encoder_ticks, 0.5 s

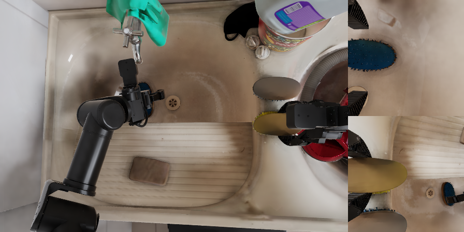R joints -31 -60 50 -124 -10 45 57, 353 -147 24, 0 47 -88, 100 0 0, 55. L joints -25 26 -27 -69 70 55 44, 467 282 -174, 28 12 -95, 17 -98 -7, 100. Camera 294 5 857, 10 16 -98, 1 -99 -16
1692,1371,2620,638,1936,2559,2693,55,1762,2340,1742,1264,2843,2670,2547,100

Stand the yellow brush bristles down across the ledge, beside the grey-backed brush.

1693,1374,2624,643,1941,2560,2691,35,1708,2323,1722,1338,2833,2707,2544,100
